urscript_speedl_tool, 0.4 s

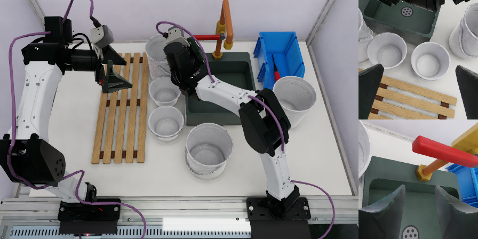R 50 735 678, 21 20 96, 84 -54 -7, 36. L -163 624 498, 91 34 23, 28 -9 -96, 87. Camera 943, -1 88 48, 100 1 0

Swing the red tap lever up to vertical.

speedl(in_tool([-0.021, -0.015, 0.014, -0.02, 0.01, 0.00]), a=5) # right
rq_move(149) # right
speedl(in_tool([0.000, 0.000, 0.000, 0.00, 0.00, 0.00]), a=5) # left
rq_move(0) # left
